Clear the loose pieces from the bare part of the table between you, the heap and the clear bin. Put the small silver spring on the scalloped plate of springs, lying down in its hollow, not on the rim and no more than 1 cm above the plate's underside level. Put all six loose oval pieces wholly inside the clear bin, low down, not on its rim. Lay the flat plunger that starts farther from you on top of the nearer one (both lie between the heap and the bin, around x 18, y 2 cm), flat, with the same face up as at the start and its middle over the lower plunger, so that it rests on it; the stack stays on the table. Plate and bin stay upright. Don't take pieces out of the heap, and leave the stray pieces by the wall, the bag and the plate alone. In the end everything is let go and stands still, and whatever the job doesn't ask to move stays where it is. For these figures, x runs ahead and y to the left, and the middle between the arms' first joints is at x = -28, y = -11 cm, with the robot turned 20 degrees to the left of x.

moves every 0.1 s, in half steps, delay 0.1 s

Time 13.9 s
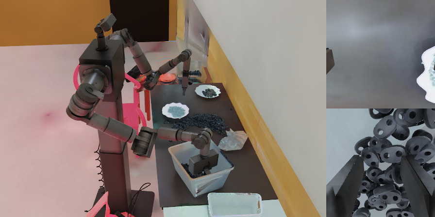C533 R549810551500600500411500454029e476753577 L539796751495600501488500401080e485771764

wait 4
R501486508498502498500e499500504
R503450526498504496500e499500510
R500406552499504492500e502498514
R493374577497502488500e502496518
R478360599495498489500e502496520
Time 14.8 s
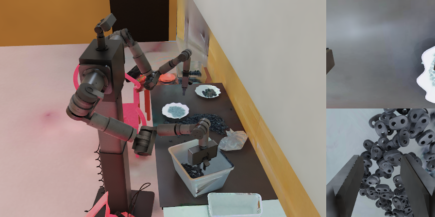C533 R548793562504600499410503457029e476752580 L539796751495600501488500401080e485771764

R460362614495492489500e502496518
R440378614493488489500e502498516
R428406602491488491500e500500514
R435436577491488493500e499500510
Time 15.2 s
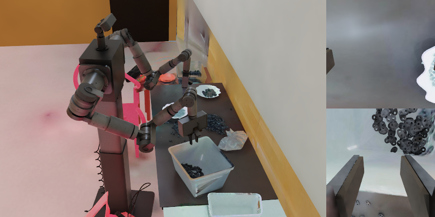C533 R535767586511599495413507450029e477752583 L539796751495600501488500401080e485771764

R459464545493492495500e501500506
R486488516e500500502
R496498502
hold
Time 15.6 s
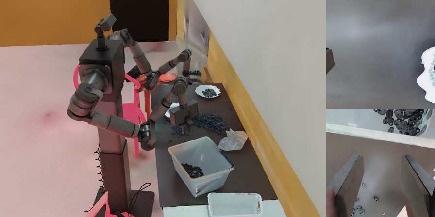C533 R530763592513599493415508447029e476752584 L539796751495600501488500401080e485771764

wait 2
R502520518498490502500e491510505
R500578564495466505500e468534516
R479644622493442511500e437560530
R442694666496428519500e414574541
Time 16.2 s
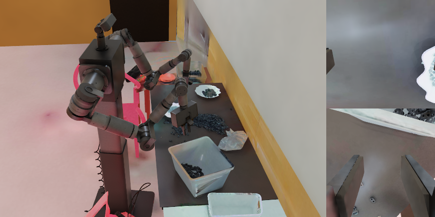C533 R530778606513599493430504428029e470758587 L539796751495600501488500401080e485771764

R407702681503430522500e408570540
R389678663507442521500e416556535
R414610601506466513500e442534521
R457546542503486508500e473516509
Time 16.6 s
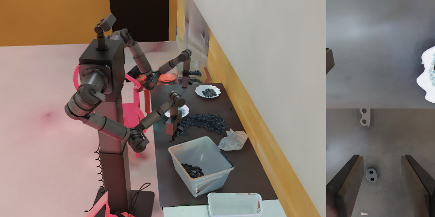C533 R512813638501600499465500406029e456769593 L539796751495600501488500401080e485771764

R489510507
hold
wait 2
R500504500
R500506500
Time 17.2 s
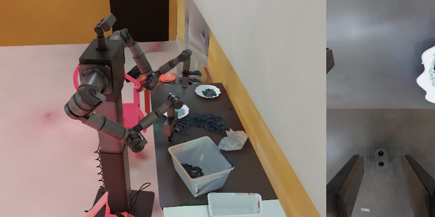C533 R511814639501600500467500406029e454770594 L539796751495600501488500401080e485771764

R500506500500498500500
R500506500e513500478
R500508500500498500500e517500474
R505506493
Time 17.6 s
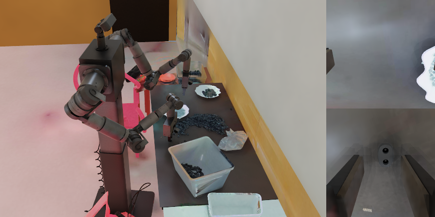C533 R510815639500600500468501405029e455770592 L539796751495600501488500401080e485771764

R503506496500498500500
R502506500
R500506500500498500500
R500508500e514498480
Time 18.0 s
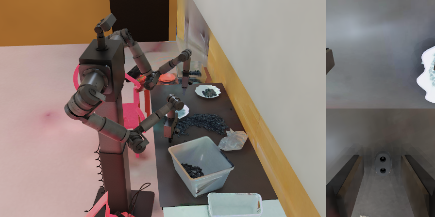C533 R511816639501600501469501405029e456770590 L539796751495600501488500401080e485771764

R500508500498498500500e517496476
R503504496
R504500498
hold
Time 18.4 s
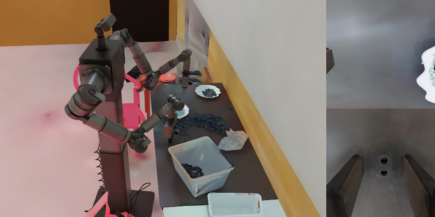C533 R511817639500600500470500404029e458770588 L539796751495600501488500401080e485771764

hold
hold
R500500498500498500479
R500500498500498500479
R500500500500500500494
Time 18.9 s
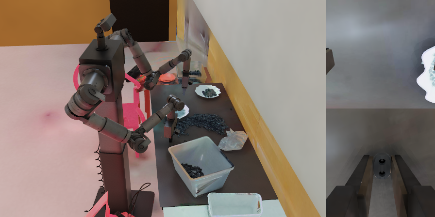C533 R511817639500600500471500404012e458770588 L539796751495600501488500401080e485771764

R500500500500500500495
hold
hold
R500488500
R500476500
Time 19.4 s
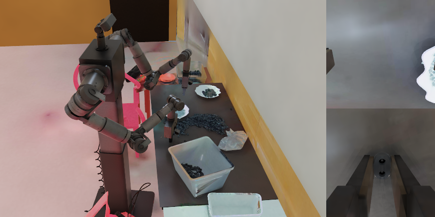C533 R511817639500600500471500404012e458770588 L539796751495600501488500401080e485771764

R502484502
R502496502
hold
hold
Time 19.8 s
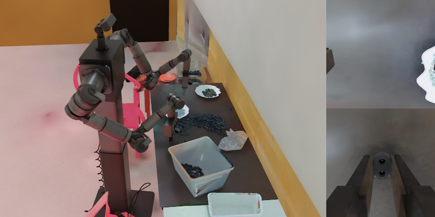C533 R511815639500600499471500404012e460769587 L539796751495600501488500401080e485771764

R510486485502498500490e508498487
R538446445504490498490e537484457
R569392393505480495490e571462419
R585344354507470491490e591436390
